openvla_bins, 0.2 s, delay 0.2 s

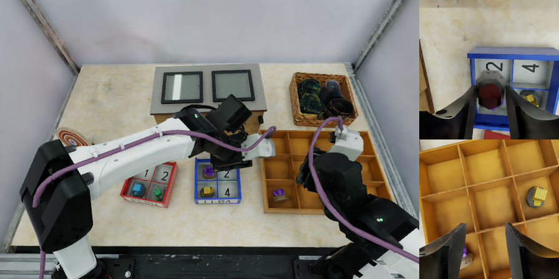R 271 73 620, 19 -44 88, 97 23 -10, 45. L 56 63 668, 49 33 81, 2 92 -39, 34. Camera 709, -2 -50 -87

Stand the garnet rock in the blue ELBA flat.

145 124 135 115 131 143 130 128 128 128 128 128 128 68
